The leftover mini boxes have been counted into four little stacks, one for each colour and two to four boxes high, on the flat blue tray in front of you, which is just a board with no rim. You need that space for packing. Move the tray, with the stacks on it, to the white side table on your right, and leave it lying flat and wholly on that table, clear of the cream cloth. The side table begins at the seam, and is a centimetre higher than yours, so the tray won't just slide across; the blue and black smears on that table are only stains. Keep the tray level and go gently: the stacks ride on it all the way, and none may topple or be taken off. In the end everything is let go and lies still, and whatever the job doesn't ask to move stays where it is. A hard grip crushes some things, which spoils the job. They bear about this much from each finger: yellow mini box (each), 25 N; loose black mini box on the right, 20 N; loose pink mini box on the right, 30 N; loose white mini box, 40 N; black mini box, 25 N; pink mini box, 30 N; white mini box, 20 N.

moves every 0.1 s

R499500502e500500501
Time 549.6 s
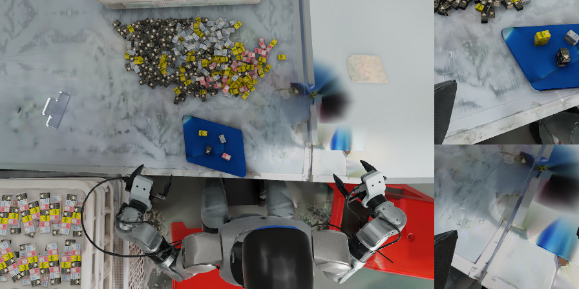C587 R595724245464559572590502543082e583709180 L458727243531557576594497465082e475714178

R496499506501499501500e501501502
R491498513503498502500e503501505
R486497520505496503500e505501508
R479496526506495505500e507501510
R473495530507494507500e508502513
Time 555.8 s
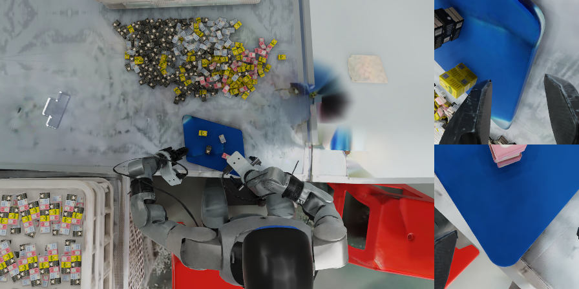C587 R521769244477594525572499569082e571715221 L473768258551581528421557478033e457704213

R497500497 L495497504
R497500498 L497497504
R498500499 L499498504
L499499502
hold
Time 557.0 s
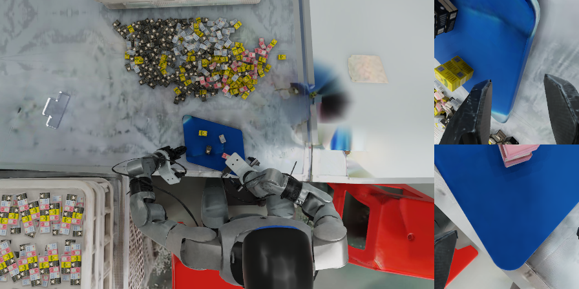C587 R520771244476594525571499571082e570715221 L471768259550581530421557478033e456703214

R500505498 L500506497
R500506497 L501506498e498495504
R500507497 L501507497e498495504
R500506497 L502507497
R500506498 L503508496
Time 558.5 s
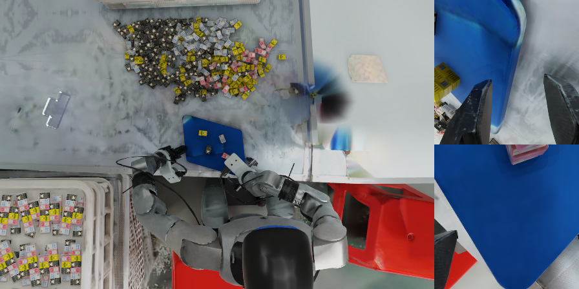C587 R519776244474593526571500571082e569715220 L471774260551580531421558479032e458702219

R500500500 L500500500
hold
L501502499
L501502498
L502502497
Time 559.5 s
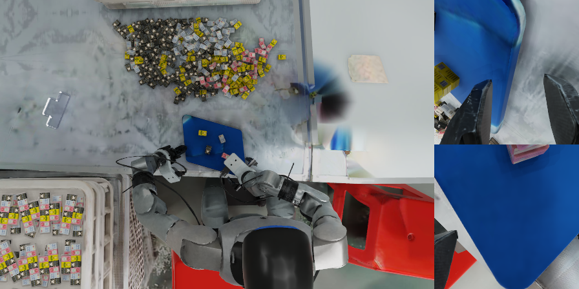C587 R519776243475593525570500571082e569715221 L471774260551580531421558479032e458702219

hold
hold
R502499501500500500495 L505501496
R503498501500501499495 L511501492498499501500
R503498501499500499494 L516500492
R500498500499500500494 L519500494
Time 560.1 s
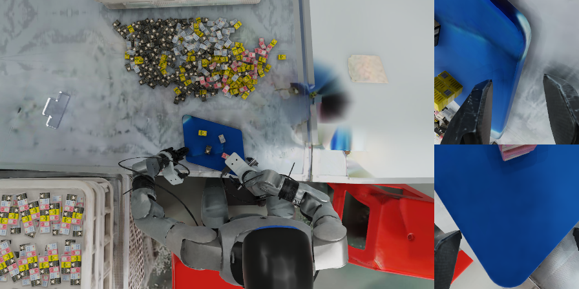C587 R520776244477594525571499570076e569715221 L474774259549582531420556478032e456702216

R495498500499500501494 L518500496
R492498502500500501494 L515500497
R491498501500500501494 L512500497
R492497501500500501494 L511500498
R492497502501500502495 L511499498
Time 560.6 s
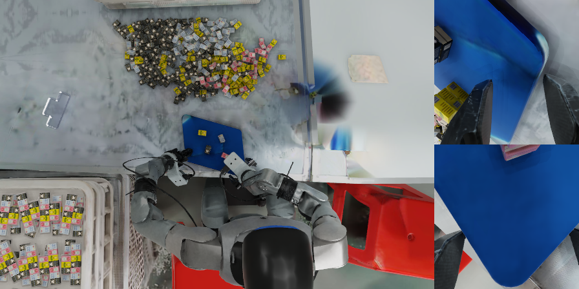C587 R520776244478594525571498570071e568715221 L476774258547583531419554478032e456702214

R492497501501500502495 L511499498499500496500
R492496501501500502507 L510499498499500496500
R492496501 L510499498499500496500
R492495501 L510498498499501496500
R492494501 L510498498499501496500
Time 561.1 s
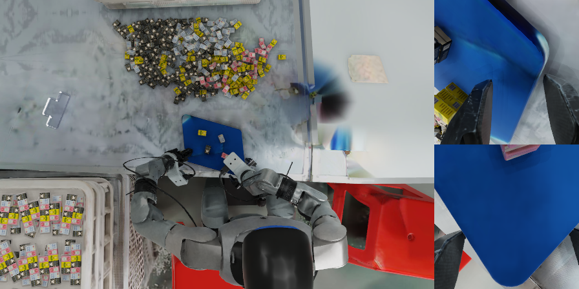C587 R520776244479595525571497570071e567715221 L476774258546583530418553478032e456702213

R492490501 L510496498499501496500
R491487501501499503500 L510494498500500496500
R490483500501499503500 L508491500500500496500
R489482501502500503500 L507489502501500496500
R489484501502500503500 L507490503501500496500
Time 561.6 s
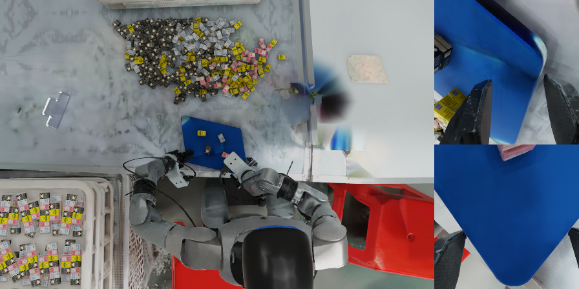C587 R521773245482595527571493570070e567715221 L477773256547583529419554477033e455702212

R489487500501500504500 L507491504501500496500
R489490499500499504500 L506493504501500497500
R488493499500499505500 L506494503501500497500
R489494499500500504500 L507494505502500497500
R489494500500500505500 L506494505502499496500
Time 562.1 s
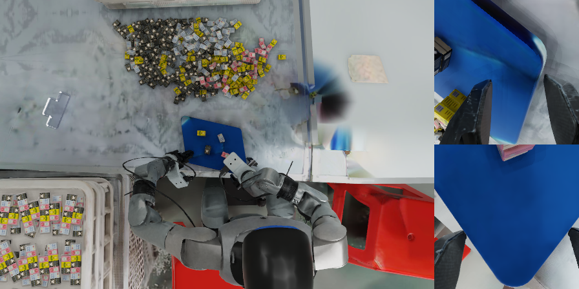C587 R521771245482595527571493570070e567715221 L477772256547584528418553477033e454701212

R489494500500500505500 L507494505502499496500
R490495499500499505500 L507495504502500496500
R491496499500499504500 L507496503501500497500
R492497498500499503500 L507497502501500497500
R492497498500499503500 L507497502501501497500
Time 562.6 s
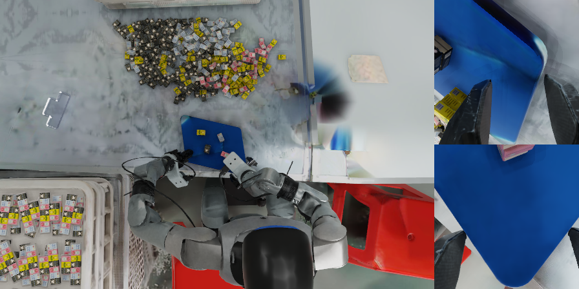C587 R520771245481594528571493570070e568715221 L477771256547584529419554477033e454701212

R492497498500499503500 L507497503501501497500
R493497498500499503500 L508497502501502497500
R494497498499499503500 L509497501501503497500
R498497498499498503500 L512498499501506497500
R501497498499497503500 L515498498500509497500
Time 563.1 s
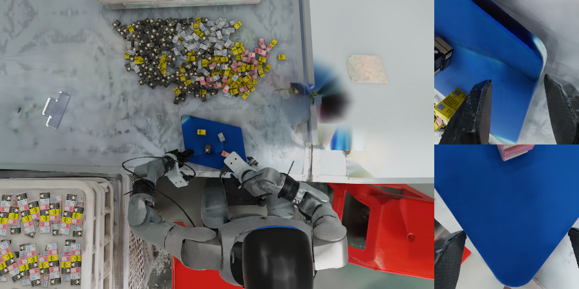C587 R521770245481594528571494570070e569715221 L477771257548583528419554479033e454701213

R505497499499496503500 L519498497500514497500
R507498499499495502500 L521498495500517497500
R510498498499494502500 L524499493500514498500
R512497499499494503500 L525499492500509498500
R517497500500493503500 L530498494500505498500
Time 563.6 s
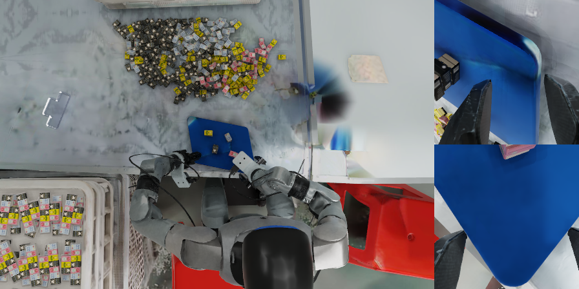C587 R529771245479595525567495574069e576712222 L485771254553583519416555493033e455701215

R519497502500493503507 L532497495500502498500
R523497504501492502500 L536496496
R525497504500491502500 L538494496502500497500
R529497506501491502500 L542493497502500497500
R530497506500490503500 L543493497502500497500
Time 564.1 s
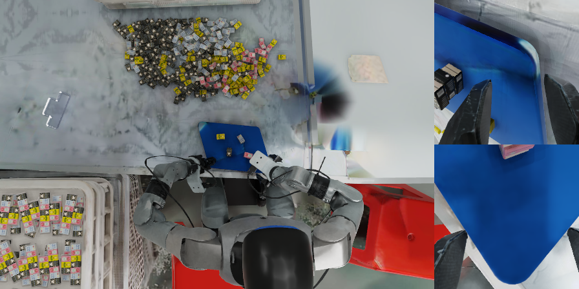C587 R543771246477595521559496581069e588706223 L498771250553583517416554494033e457705211

R531497507501490502500 L545493497502500497500
R531497507501490502500 L545492497503499497500
R531498507500490502500 L545492497503500497500
R531498507500489502500 L546492497502500496500
R532498508500489502507 L546492496502502495500
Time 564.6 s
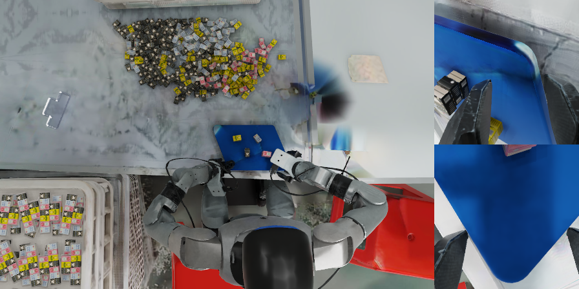C587 R559770248475595516547497588067e598696223 L514770247553583518416554495033e463711210

R532498507500489502500 L547492493502503493500
R531498508500489502500 L547492492503504492500
R532498508501489501500 L548493493504504492500
R532498509501489501500 L548493493504505492500
R532498508500489501500 L549492493503505491500
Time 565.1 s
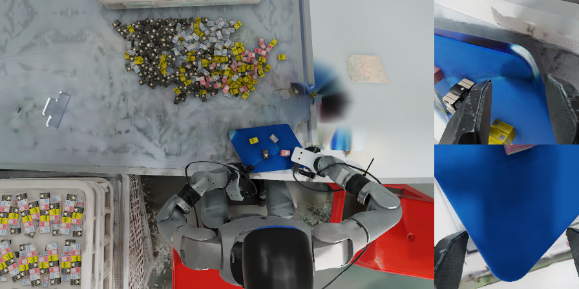C587 R576770251474596512535498594067e602689222 L531769244559579516420560500033e470716210

R530498508500489501500 L547491494503504491500
R529498508500489501500 L546491495503504492500
R527498507500490501500 L543491496503504492500
R525498506500491500500 L541491497503504492500
R521498504500492500500 L537491498503503493500
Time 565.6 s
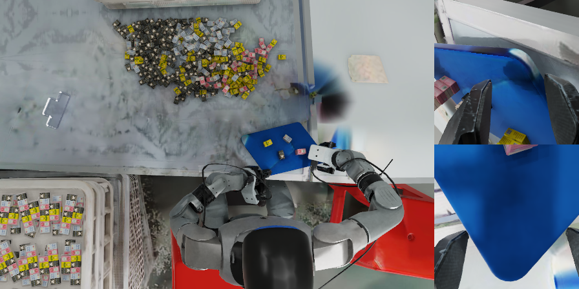C587 R589770254475596509524497597067e603689222 L545769240565575513424565505033e478719211

R519499503499492500500 L535491498503502493500
R517499502499493500500 L532490499503502493500
R515499501499493500500 L530490500504502493500
R512500500499494500500 L526490501504502494500
R510501500499495500500 L523491502503501494500
